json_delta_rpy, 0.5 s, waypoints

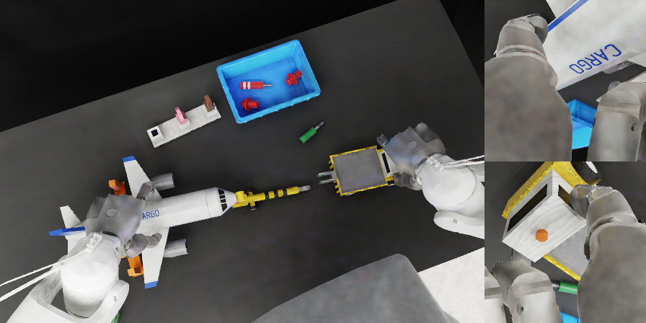R 327 -301 79, -1 -20 -98, -100 9 0, 50, tips -48 -69 198, -44 -131 198, -19 -80 96, 0 -82 92, 20 -87 81. L 389 203 116, -2 -13 -99, 99 -14 0, 73, tips -53 60 200, -52 145 199, -17 78 100, 1 80 93, 21 83 84. Camera 256 60 998, 19 -7 -98, -35 -94 0

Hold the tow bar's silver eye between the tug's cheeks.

{"right": {"position": {"x": -7.4, "y": -2.8, "z": -4.4}, "rotation": {"roll": -0.9, "pitch": -0.1, "yaw": -1.7}, "grip": 0.03, "index": {"index_x": 0.2, "index_y": 0.4, "index_z": 0.0}, "little": {"little_x": -0.1, "little_y": -0.1, "little_z": -0.1}}, "left": {"position": {"x": -0.1, "y": -0.1, "z": 0.0}, "rotation": {"roll": 0.0, "pitch": 0.0, "yaw": -0.1}, "grip": 0.79, "thumb": {"thumb_x": 0.0, "thumb_y": 0.1, "thumb_z": 0.0}, "index": {"index_x": 0.3, "index_y": -0.7, "index_z": 0.1}, "middle": {"middle_x": 0.1, "middle_y": -0.1, "middle_z": 0.1}}}
